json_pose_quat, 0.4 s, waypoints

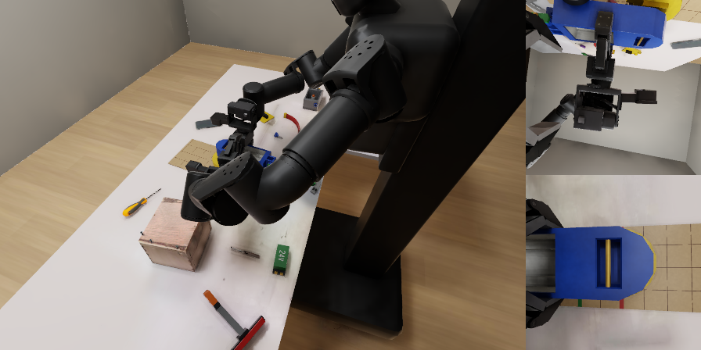R 375 -2 110, -1 3 -100, -11 -99 -3, 80. L 338 98 254, -3 -100 1, 13 1 99, 92. Camera 57 743 851, 21 -65 -73, -95 -31 0
{"right": {"position": [0.375, -0.002, 0.110], "rotation": [0.016, -0.998, 0.053, 0.008], "gripper": 0.080}, "left": {"position": [0.338, 0.098, 0.254], "rotation": [0.708, 0.703, 0.032, -0.057], "gripper": 0.092}}

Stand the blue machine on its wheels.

{"right": {"position": [0.379, -0.010, 0.094], "rotation": [0.004, -0.999, 0.048, -0.001], "gripper": 0.040}, "left": {"position": [0.338, 0.099, 0.252], "rotation": [0.706, 0.705, 0.033, -0.056], "gripper": 0.091}}
